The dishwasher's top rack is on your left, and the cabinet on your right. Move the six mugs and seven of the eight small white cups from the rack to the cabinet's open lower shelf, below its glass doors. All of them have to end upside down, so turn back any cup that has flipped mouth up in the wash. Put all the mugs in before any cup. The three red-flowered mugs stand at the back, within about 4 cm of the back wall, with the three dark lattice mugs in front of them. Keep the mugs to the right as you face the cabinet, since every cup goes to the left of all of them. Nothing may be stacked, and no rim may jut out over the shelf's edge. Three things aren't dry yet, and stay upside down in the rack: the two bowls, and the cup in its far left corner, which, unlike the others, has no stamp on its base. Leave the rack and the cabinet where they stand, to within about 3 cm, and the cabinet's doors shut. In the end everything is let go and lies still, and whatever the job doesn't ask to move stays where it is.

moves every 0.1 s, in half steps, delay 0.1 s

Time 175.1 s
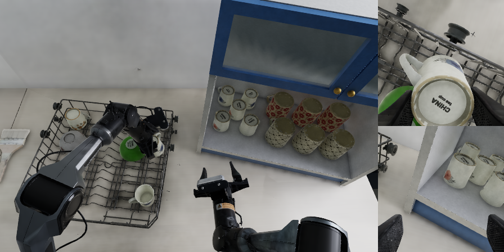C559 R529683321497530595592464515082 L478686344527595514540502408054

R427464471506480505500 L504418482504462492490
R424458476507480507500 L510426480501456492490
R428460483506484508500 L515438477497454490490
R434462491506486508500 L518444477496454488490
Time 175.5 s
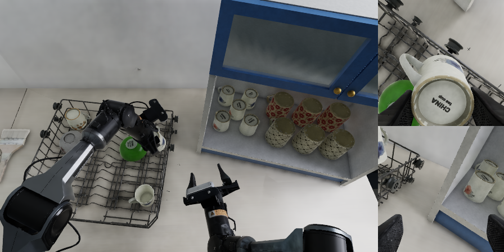C559 R518677318486526595591466523082 L481675342528594521560500420054

R449476505505490506500 L519450479495454489490
R462488515504492505500 L520456480493454490490
R474496511501494502500 L523460484493454490490
R483504507 L525460487495454486490
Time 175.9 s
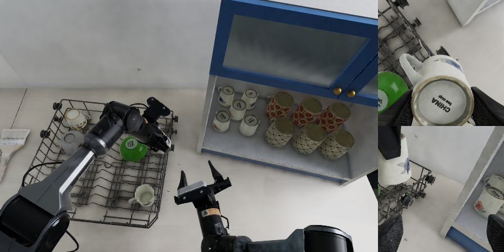C559 R512673319481522596591467525082 L486671338528593523578492438054

R486508501 L527462490495454486490
R487510499 L529466492495454486490
R487508499 L531470495495454486490
R487508499 L529474496495454486490
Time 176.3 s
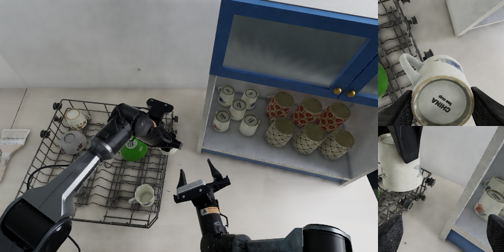C559 R512673319481522596591467526082 L491668336529593525590483461054

R490506500 L532482497493454487490
R494504499 L533490498492454489490
L536496499492454489490
L536500499492454489490
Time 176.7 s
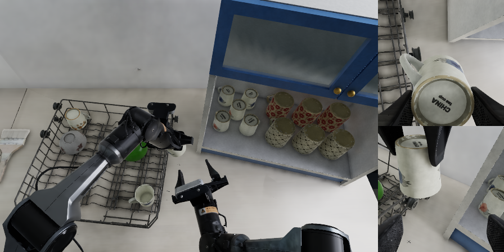C559 R511674319480524595591468527082 L498668333528592526596474490054

L534500500493458490490
L530498503496462491490
L524496505497468492490
L513490508501480494490
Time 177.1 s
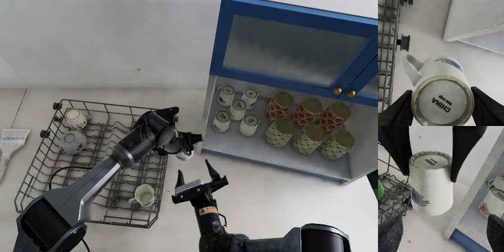C559 R511674319480524595591468527082 L503670332526593526595470510054

L511488509502484496490
L511488509504486495490
L513490508504484495490
L513492508502484496490
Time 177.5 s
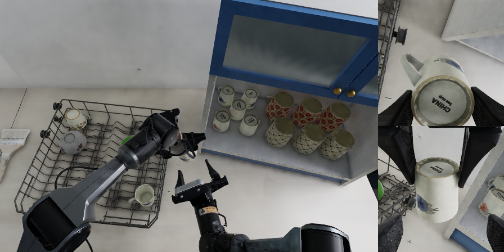C559 R511674319480524595591468527082 L506671331526593526593468520054

L514492509502484496490
L513490511502486496490
L505488511505492496490
L501486512507496500490
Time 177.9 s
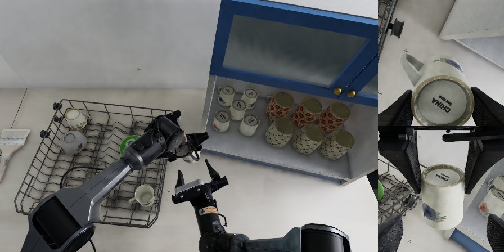C559 R511674319480524595591468527082 L508672331526593526591467527054

L498484511507500500490
L498484511507500500490
L498484511507500500490
L498484511507500500490
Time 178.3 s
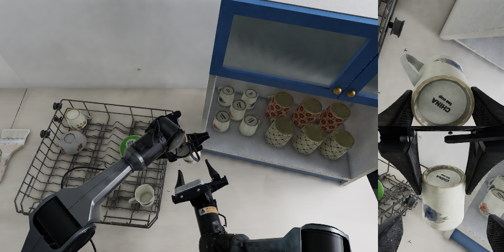C559 R511674319480524595591468527082 L508672331525593526591467527054

L498486511507500500490
L500488507
L501490504
L501492502
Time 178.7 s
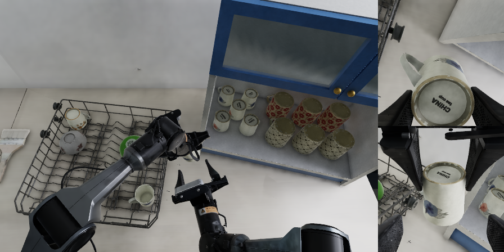C559 R511674319480524595591468527082 L507671332525592529591467527054

L500494500
L500496500
hold
hold
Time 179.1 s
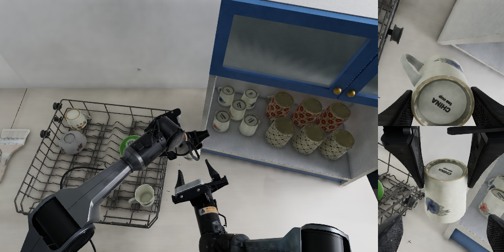C559 R511674319480524595591468527082 L507670332526592529590467526054

hold
R496506525502500499500
R491510549503500498500
R488512565
R486512569
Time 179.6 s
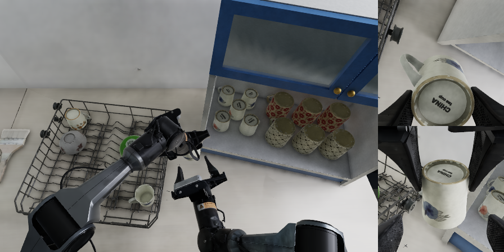C559 R510675325481523596590466526082 L507670332526592529590467526054

R486512567501498502500
R487512561
R490508544
R493506527
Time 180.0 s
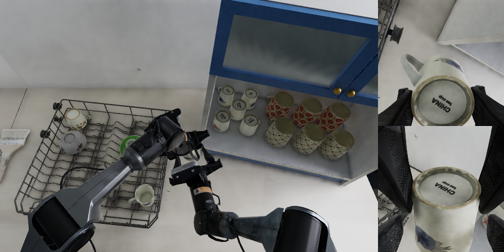C559 R508678335481522596590466526082 L507670332526592529590467526054

R496502515
R499502508
R499500506
hold
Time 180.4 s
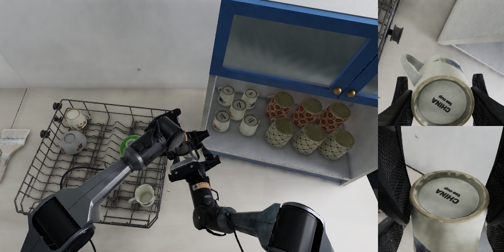C559 R507678337480522595590466527082 L507670332526592529590467526054

hold
hold
R500500503501500502460
R500500503501500502460
R501500502501500502473
